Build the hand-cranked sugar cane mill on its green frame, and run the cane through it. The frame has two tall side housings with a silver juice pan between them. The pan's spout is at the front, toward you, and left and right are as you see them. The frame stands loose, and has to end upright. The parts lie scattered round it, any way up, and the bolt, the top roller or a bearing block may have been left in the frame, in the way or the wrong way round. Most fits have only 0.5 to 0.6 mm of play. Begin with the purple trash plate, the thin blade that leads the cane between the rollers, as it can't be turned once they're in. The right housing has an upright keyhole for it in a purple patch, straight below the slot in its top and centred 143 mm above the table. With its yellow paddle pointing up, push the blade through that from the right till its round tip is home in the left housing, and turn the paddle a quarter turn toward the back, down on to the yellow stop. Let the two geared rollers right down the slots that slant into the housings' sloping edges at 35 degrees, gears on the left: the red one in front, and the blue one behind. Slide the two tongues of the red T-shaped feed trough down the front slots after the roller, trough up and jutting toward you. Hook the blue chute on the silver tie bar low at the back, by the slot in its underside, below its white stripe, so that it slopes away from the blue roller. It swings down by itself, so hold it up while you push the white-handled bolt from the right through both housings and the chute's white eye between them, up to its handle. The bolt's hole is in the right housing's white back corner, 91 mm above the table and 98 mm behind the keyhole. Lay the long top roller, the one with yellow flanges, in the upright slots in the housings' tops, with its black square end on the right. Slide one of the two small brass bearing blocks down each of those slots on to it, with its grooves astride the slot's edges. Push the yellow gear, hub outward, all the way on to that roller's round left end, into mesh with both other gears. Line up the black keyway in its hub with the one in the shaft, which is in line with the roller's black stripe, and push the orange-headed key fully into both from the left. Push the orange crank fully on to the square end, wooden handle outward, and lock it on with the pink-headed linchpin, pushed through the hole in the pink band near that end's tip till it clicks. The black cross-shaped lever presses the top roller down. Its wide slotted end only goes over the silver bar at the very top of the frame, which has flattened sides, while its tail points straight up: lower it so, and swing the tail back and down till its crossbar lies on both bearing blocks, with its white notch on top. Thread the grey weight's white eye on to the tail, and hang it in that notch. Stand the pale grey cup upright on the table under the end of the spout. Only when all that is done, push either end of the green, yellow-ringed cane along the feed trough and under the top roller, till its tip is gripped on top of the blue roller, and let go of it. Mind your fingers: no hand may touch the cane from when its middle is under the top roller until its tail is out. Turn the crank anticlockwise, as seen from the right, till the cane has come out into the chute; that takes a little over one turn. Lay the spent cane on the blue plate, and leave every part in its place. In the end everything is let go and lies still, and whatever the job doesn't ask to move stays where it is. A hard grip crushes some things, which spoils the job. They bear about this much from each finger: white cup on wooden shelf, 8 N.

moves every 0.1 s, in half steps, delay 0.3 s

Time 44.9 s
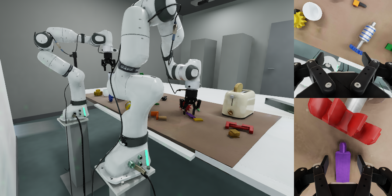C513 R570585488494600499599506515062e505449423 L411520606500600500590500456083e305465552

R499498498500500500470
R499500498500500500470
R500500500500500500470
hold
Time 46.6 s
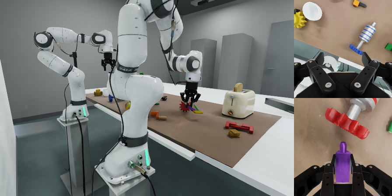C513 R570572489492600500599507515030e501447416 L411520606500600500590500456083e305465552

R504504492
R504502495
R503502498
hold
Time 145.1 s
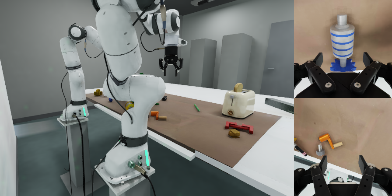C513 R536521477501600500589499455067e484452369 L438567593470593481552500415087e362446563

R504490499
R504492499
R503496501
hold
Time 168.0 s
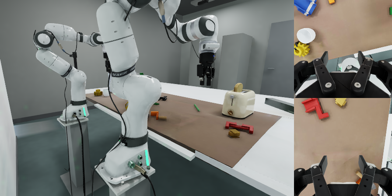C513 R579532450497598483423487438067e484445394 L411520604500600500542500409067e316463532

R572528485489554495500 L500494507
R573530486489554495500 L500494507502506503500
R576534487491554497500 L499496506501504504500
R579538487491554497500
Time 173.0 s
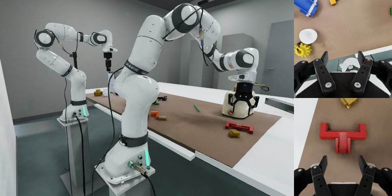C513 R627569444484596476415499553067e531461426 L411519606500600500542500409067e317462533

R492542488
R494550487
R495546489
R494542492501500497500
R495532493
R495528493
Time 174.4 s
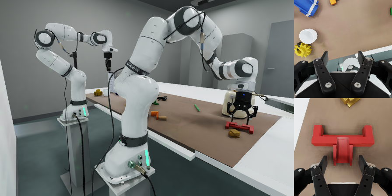C513 R625581440482595475415498553067e533463427 L411519606500600500542500409067e317462533

R500508500
R500506500
R499506498
R498502497
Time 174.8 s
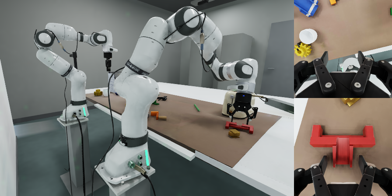C513 R624583440482595475415498553067e534464427 L411519606500600500542500409067e317462533

hold
R499496498
R499494498
R499494498
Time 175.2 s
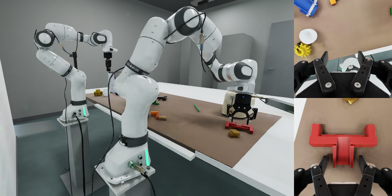C513 R625584440483595475415499553067e534464427 L411519606500600500542500409067e317462533

R499494498
R497494499
R497496499
R496498501
hold
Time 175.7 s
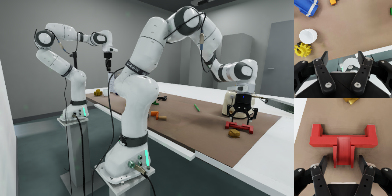C513 R625584440484595475415499553067e533463427 L411519606500600500542500409067e317462533

hold
hold
R500500500500500500460
R500500500500500500460
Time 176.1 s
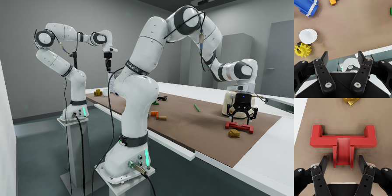C513 R624583440484596475415499553067e533463426 L411519606500600500542500409067e317462533

R500500500500502500460
R500500500500500500460
R500500500500500500461
R500500500500500500461
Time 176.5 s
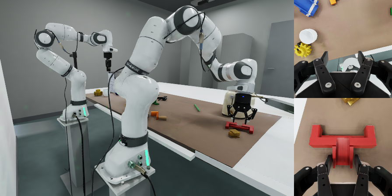C513 R624583440484595475415499553045e533463427 L411519606500600500542500409067e317462533

R500500500500500500461
hold
hold
hold
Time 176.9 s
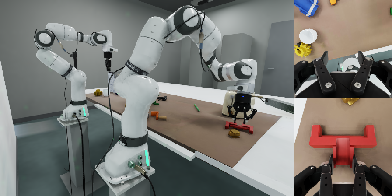C513 R624583440484596475415499553039e533463426 L411519606500600500542500409067e317462533

hold
R500484500
R500468500
R500434500
R500406500
R500418500
R503442498
R505472497
R507494495
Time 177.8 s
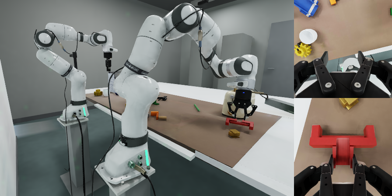C513 R624576440484596476416499554039e531461425 L411519606500600500542500409067e317462533

R507502495
R507502495
R507502495
R509502496
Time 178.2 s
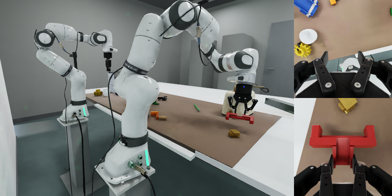C513 R624571440484596477416499554039e528459424 L411519606500600500542500409067e317462533

R511500498
R511500498
R508498497
R505498497
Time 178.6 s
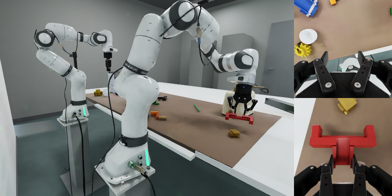C513 R623571440483596477416498554039e528459424 L411519606500600500542500409067e317462533

hold
hold
hold
hold
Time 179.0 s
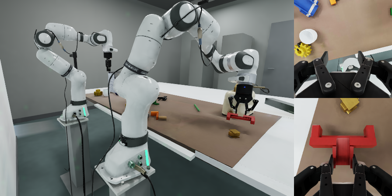C513 R624571440483596475415499553039e529460425 L411519606500600500542500409067e317462533

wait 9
R470494509501490502490
R441490521502478503490
R423488526504470502490
R405482531505464504490
R399480533508462502490
R404482530508462502490
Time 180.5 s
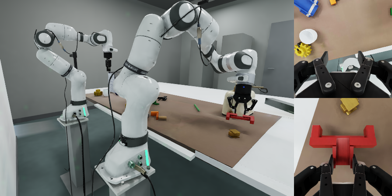C513 R622571441484595474413498549039e528459424 L411519606500600500542500409067e317462533

R404484530510462500490
R403486528510460500490
R409488526508462502490
R407486527508462502490
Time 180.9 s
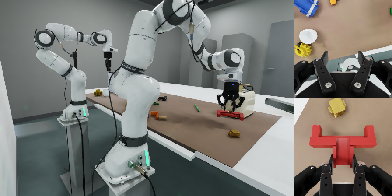C513 R609568446485595472406495533039e519454422 L411519606500600500542500409067e317462533

R407486530508460502490
R413486528510462500490
R411486530510462500490
R408486529510462500490
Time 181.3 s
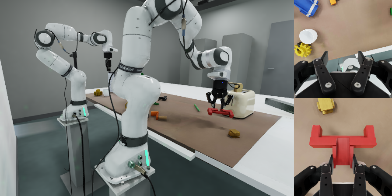C513 R597566450487595472401491514039e510449417 L411519606500600500542500409067e317462533

R413486526510464500490
R410486528509462499490
R408484529509460499490
R414486527509462499490
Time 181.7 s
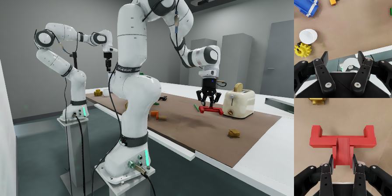C513 R584564455490596472401488496039e502447412 L411519606500600500542500409067e317462533

R413484528510462500490
R412484527510460500490
R418484525510462500490
R413484528508462502490
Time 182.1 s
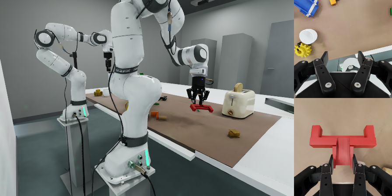C513 R571562459493596473404486477039e494445407 L411519606500600500542500409067e317462533

R407484530509462503490
R411486530509464503490
R407484530511464505490
R402482531510464508490
